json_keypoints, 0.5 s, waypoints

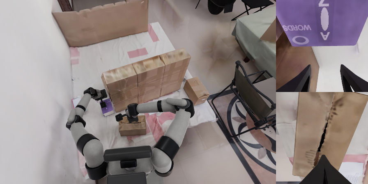R 313 -12 190, -2 5 -100, 98 19 -1, 0. L 590 230 99, 38 -1 -93, -24 97 -10, 44. Camera -116 -43 1228, 54 -3 -84, -9 -100 -2
{"right": {"points": [315.2, -17.7, 310.1, 303.0, -13.7, 190.4, 322.6, -9.9, 190.2]}, "left": {"points": [545.3, 230.5, 210.0, 582.7, 260.7, 95.5, 597.9, 199.0, 102.0]}}

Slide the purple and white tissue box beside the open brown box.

{"right": {"points": [315.3, -17.7, 310.1, 303.2, -13.8, 190.4, 322.9, -10.0, 190.2]}, "left": {"points": [549.5, 226.4, 183.0, 586.7, 257.0, 68.4, 601.1, 193.9, 74.6]}}
